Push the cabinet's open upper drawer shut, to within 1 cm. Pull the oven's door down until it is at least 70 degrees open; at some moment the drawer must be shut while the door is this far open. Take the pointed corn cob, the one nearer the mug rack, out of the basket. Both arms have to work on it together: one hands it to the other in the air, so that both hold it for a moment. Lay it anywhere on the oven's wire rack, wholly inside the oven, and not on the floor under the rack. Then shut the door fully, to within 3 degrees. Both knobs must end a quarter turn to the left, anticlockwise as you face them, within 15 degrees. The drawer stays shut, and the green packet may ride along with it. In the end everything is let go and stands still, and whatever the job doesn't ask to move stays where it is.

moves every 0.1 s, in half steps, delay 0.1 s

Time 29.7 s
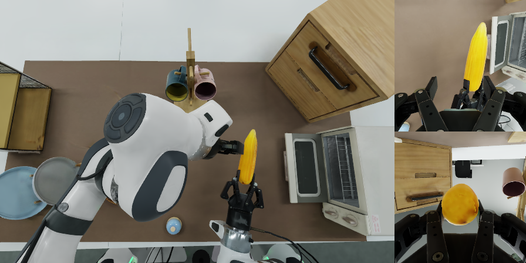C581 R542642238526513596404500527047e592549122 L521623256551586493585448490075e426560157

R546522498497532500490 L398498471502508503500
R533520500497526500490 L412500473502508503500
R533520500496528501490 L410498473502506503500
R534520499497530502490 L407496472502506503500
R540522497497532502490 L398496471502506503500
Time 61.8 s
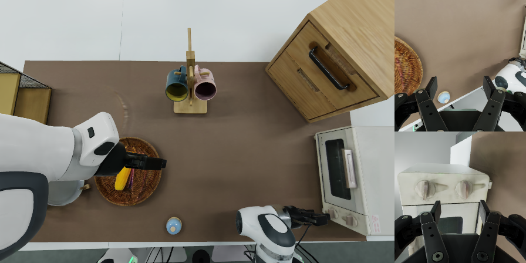C581 R618663196598522498478597494060e589550140 L471616248549587492586450486075e403552138

R444468522
R474488512
R491498504
R494502505
R494502505
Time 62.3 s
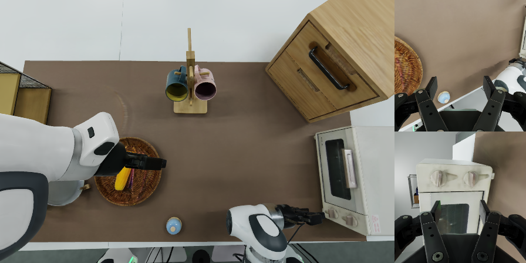C581 R610658199597523499477597494060e588550138 L471616248549587492586450486075e403552138

R494502505
R495504504
R497504502
R500504503
hold
hold
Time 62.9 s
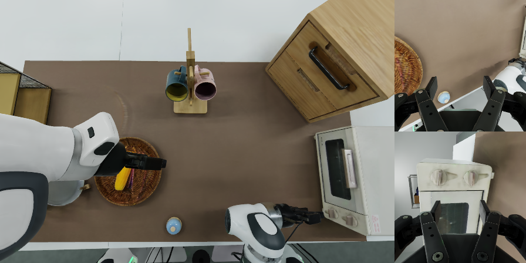C581 R609658199597522498478597493060e587550139 L471616248549587492586450486075e403552138

hold
hold
hold
hold
hold
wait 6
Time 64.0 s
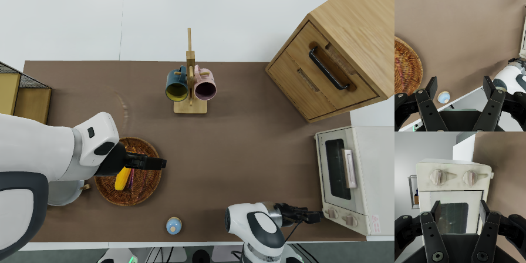C581 R609658199597522498478597494060e587551140 L471616248549587492586450486075e403552138

hold
hold
hold
hold
hold
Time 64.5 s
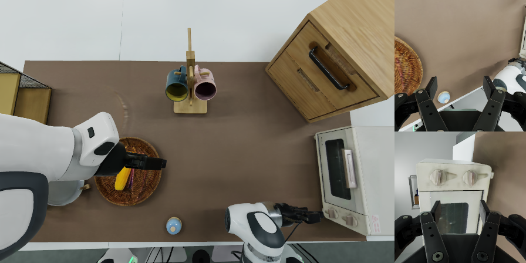C581 R609658199597522498478597494060e587551140 L471616248549587492586450486075e403552138

done
